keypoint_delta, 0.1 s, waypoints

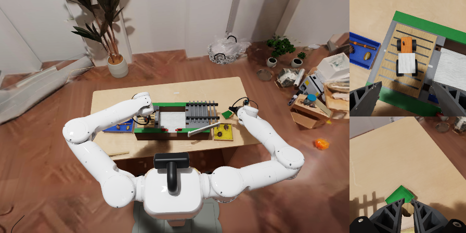R 378 1123 713, 6 76 65, 94 17 -28, 12. L -195 1035 639, -12 93 35, 95 0 32, 62. Camera 1273, -2 86 52, 100 2 0

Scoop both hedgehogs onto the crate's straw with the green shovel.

R500507501512503497490498504 L500500500
